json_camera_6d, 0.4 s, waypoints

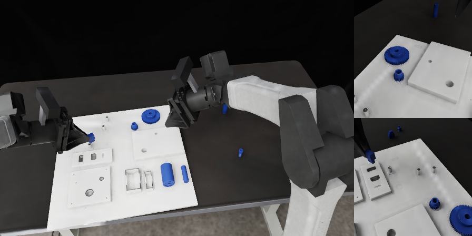R -16 6 786, -84 20 50, 25 -68 69, 36. L -254 56 779, 75 -10 65, 58 59 -57, 9. Camera 707, -1 -68 -73
{"right": {"position": [-0.016, 0.006, 0.786], "rotation": [-0.480, -0.709, -0.517, 0.250, -0.675, 0.694], "gripper": 0.036}, "left": {"position": [-0.254, 0.056, 0.779], "rotation": [0.323, -0.803, -0.500, 0.576, 0.586, -0.569], "gripper": 0.009}}

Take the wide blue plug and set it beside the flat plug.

{"right": {"position": [-0.030, -0.007, 0.825], "rotation": [-0.450, -0.851, -0.270, 0.664, -0.521, 0.536], "gripper": 0.036}, "left": {"position": [-0.385, 0.063, 0.803], "rotation": [0.167, -0.893, -0.418, 0.904, 0.308, -0.297], "gripper": 0.000}}
